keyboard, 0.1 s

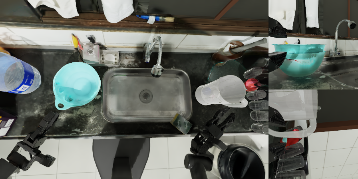R 576 720 7, 67 -16 72, 74 9 -67, 36. L -322 720 -7, 53 -1 85, 0 100 0, 31. Camera 856, 9 98 17, 100 -9 0

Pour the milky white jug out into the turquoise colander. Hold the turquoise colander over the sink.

R> d4 r1 w5 x1 L> d3 w5
